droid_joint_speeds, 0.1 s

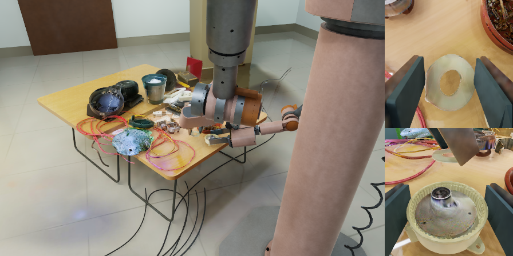R joints 109 -94 -134 -20 7 -37 7, 419 -46 29, 78 56 -27, 58 -81 0, 52. L joints -102 -104 152 -49 21 42 -46, 481 -8 49, 47 -25 -84, -50 -86 -2, 36. Camera -161 687 653, 58 -62 -53, -73 -69 0

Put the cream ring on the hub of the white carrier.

[0.00, 0.00, 0.00, 0.00, 0.00, 0.00, 0.00, 0.40, -0.26, 0.44, 0.50, -0.55, -1.40, -0.09, 1.37, 0.58]
